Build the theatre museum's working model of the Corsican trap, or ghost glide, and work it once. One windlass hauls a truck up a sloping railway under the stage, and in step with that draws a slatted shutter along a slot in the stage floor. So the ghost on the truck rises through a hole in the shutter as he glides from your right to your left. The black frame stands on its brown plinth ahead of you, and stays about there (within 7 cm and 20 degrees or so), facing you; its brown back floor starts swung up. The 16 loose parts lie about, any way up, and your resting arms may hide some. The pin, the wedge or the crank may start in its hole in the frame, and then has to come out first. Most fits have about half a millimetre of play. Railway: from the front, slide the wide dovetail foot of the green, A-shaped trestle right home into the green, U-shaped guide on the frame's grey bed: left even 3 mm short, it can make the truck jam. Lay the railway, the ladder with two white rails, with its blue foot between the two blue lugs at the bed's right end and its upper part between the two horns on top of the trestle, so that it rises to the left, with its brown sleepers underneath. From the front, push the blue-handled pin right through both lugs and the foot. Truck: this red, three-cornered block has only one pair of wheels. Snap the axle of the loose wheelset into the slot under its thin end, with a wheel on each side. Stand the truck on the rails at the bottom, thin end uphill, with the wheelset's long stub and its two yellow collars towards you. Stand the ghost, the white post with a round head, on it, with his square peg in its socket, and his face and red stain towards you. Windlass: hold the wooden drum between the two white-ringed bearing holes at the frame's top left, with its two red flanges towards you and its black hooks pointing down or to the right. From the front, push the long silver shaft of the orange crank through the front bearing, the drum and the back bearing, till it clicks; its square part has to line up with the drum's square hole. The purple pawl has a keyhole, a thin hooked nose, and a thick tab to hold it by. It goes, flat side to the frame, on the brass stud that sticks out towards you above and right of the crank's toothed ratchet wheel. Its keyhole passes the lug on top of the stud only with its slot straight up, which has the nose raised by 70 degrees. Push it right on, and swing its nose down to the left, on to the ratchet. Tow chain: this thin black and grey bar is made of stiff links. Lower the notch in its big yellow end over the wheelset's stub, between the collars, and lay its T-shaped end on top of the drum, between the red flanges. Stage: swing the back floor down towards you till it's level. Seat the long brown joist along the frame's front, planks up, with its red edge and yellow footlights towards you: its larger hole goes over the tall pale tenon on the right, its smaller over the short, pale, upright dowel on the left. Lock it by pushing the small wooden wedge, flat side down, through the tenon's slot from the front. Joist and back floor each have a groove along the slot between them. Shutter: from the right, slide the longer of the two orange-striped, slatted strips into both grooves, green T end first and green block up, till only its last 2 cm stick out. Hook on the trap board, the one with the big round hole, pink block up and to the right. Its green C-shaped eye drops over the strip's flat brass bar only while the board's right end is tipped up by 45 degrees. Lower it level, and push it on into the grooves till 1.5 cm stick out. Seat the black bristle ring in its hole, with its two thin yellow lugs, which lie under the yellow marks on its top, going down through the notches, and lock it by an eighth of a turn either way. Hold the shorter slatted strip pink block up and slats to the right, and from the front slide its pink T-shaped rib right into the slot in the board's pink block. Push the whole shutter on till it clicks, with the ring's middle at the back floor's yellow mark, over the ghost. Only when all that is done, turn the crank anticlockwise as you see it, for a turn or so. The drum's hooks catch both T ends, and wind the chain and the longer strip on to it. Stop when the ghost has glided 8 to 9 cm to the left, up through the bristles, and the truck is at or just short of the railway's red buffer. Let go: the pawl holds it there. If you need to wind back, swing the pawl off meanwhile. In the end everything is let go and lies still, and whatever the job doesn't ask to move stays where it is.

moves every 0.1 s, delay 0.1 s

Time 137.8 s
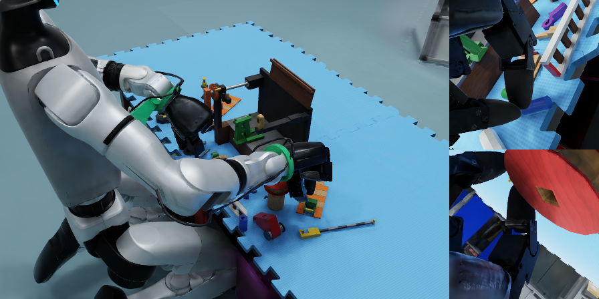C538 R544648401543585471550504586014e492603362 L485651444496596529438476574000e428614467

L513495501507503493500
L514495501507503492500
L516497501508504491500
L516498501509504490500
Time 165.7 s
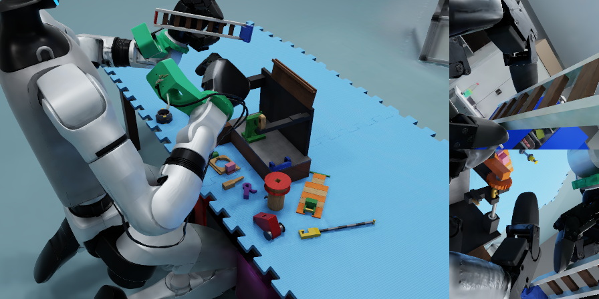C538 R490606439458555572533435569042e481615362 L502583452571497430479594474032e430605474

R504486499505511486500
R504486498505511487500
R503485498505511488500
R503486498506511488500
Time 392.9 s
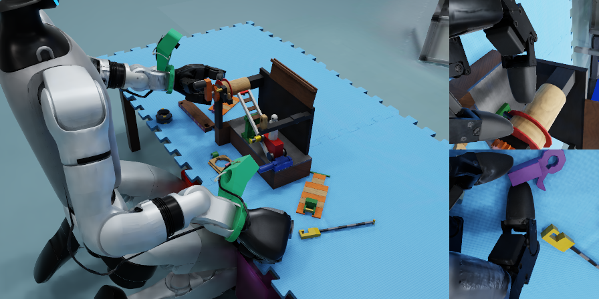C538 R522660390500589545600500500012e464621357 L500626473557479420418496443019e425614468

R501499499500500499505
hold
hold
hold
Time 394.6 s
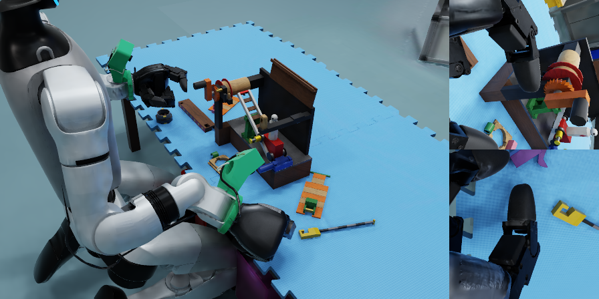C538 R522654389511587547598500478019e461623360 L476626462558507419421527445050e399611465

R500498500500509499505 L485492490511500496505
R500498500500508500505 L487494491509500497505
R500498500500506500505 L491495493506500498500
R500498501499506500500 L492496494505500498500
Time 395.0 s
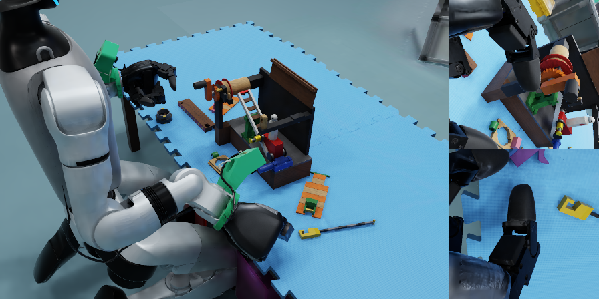C538 R522654388515587547595500469019e461624363 L471624459558514420422535449050e394609464

R499499502500507500500 L492497495505500499500
R499499502500507500500 L492497495505500499500
R499498501500507500500 L493497496505500499500
R497498501499508501500 L495498497503500499500
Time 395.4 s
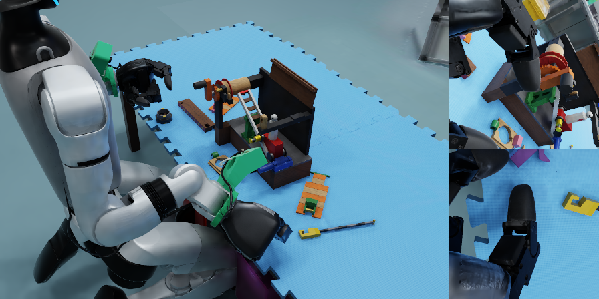C538 R522654389518587546592501461019e460625366 L469623458558517421422539451051e392607464

R495498502499510502500 L497499498
R496499502499508501500 L498500499
R498499501499504500500 L498501500
R500498501 L498501500
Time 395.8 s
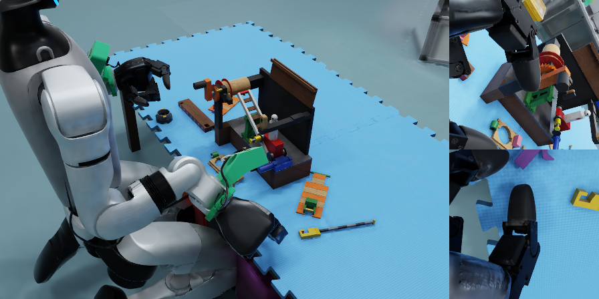C538 R520654389521588543588503452019e460625369 L469623457558518421422540452051e392607464

R500498503 L498502500
R500499503 L498501500
R500498503
R500499503
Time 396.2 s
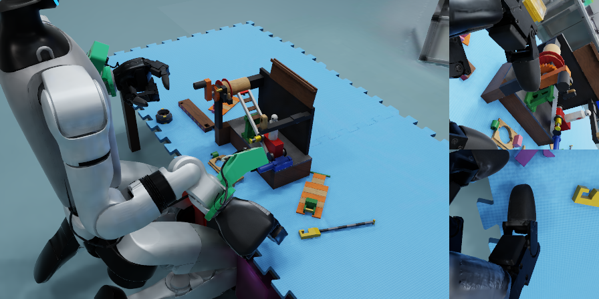C538 R521654389521588543588502452019e460625370 L468623457558518421422540452051e391607464

R500499503
R500500502
hold
hold
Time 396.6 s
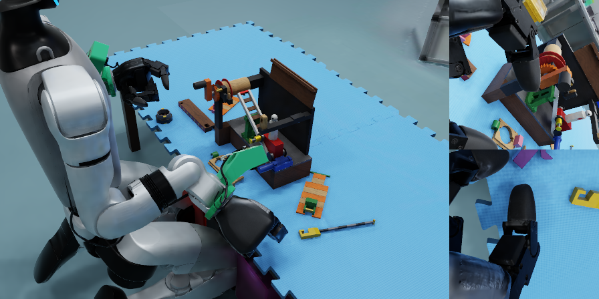C538 R521654389521588543588502452019e460625370 L468623457559518421422540451051e391607464

hold
R501505502
R502508504
R503510505
R503507502
R502507502
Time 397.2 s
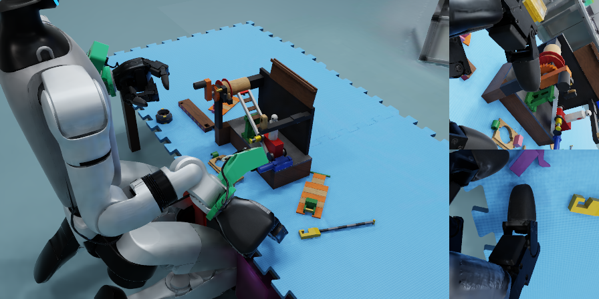C538 R521656391521588542588502453019e460626372 L468623457558518421422540452051e391607464

R502507503
R502507504
R502506503501499500494
R501505502501500500494
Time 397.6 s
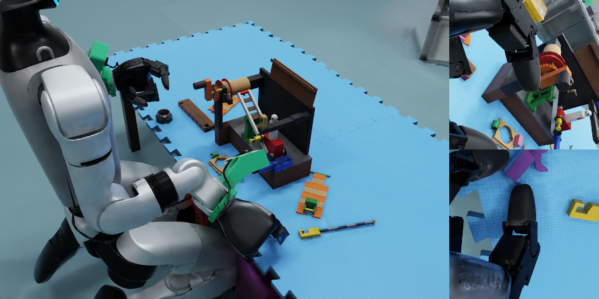C538 R522658391521588542588502453019e460626373 L468623457558518421422540452051e391607464

R501504502
R500503502
R500502502501500500483
R500501502501500500483
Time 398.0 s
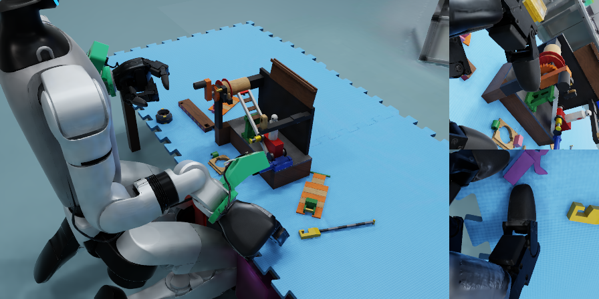C538 R522659392521588542588501452012e460626373 L468623457558518421422540452051e391607464

R500501501501499500490
R500501501501500500494
R500501501501500500494
R499501500501500501494
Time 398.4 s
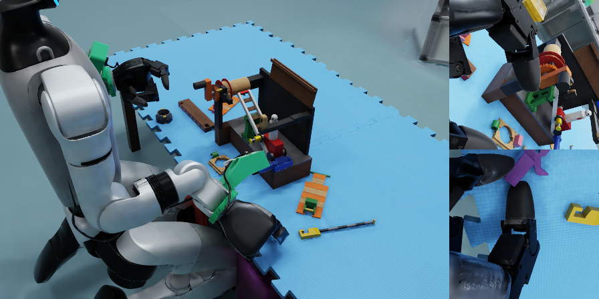C538 R522659392522588543588501453010e460626373 L468623457558518421422540452051e391607464

hold
hold
hold
hold
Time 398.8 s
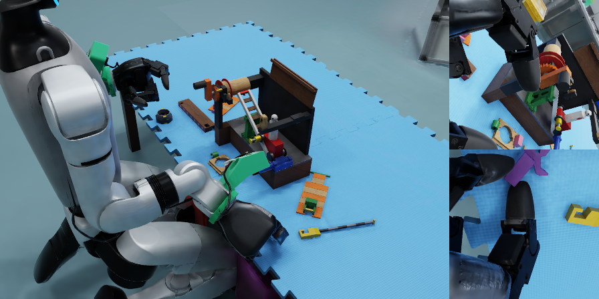C538 R522659392521588543588502453010e460626373 L468623457558518421422540452051e391607464

R500493500
R500485500
R505475503497497495494
R510470508495494490494
R515467512493491485494
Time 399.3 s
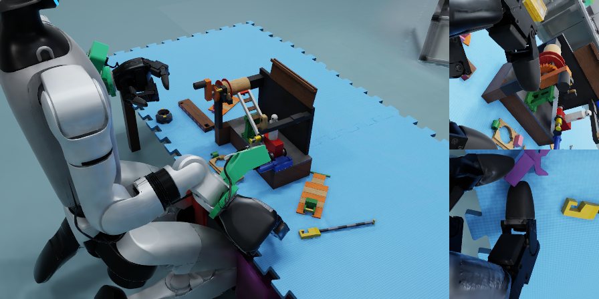C538 R523654392522588543589500454010e461625372 L468623457558518421422540452051e391607464

R516466515492489483494
R516465517492488481494
R515464517492488480494
R513464518492488479494
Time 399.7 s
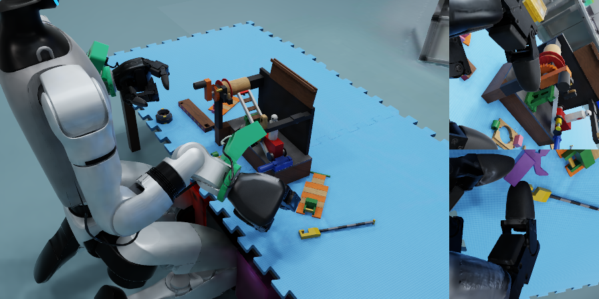C538 R528643398533586539593478469010e466624370 L468623457558518421422540452051e391607464

R511463519492489479494
R509463520492489479494
R508462520493489479494
R505463520493488479494
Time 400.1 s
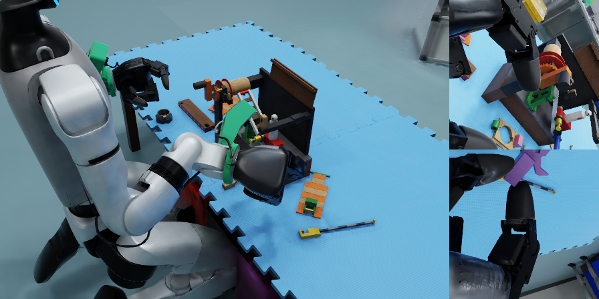C538 R531633404546581536589456485010e470623369 L468623457558518421422540452051e391607464

R503463521493488479494
R501466519493490481494
R500469517494491483494
R499475514495493485494
